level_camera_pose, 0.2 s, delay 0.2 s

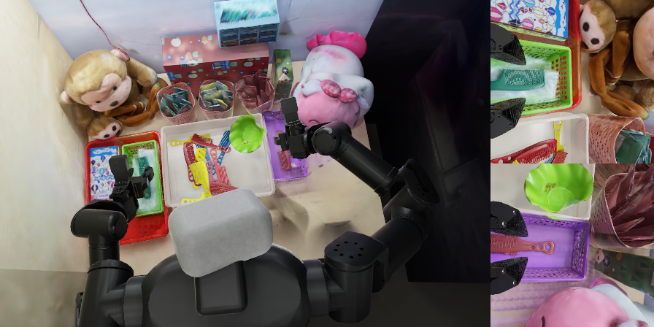R 122 1199 468, -6 91 42, 98 -3 21, 28. L -377 1212 358, -8 74 67, 99 -1 12, 46. Camera 1313, -1 95 30, 100 1 0
R530800367494591542598497521028 L406803340492574567599499512046

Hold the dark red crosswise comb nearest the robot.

L409802347499569572600494506046
